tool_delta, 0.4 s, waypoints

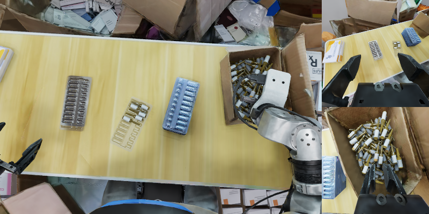R 231 651 158, 11 87 48, 97 2 -26, 14. L -281 545 65, 35 58 73, 91 -4 -41, 81. Camera 753, 0 98 22, 100 0 0

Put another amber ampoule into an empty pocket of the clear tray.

R500505517494500508501 L500500500500500500501
